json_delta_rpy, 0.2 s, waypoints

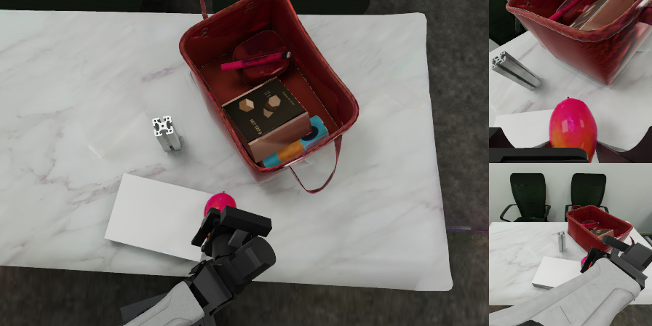R 164 -193 99, 75 -19 -63, -49 -79 -35, 60. Camera 29 -213 1207, 22 -7 -97, -30 -95 0

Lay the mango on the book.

{"arm": {"position": {"x": 18.5, "y": 71.2, "z": 9.7}, "rotation": {"roll": 2.6, "pitch": -2.0, "yaw": 10.7}, "grip": 0.27}}
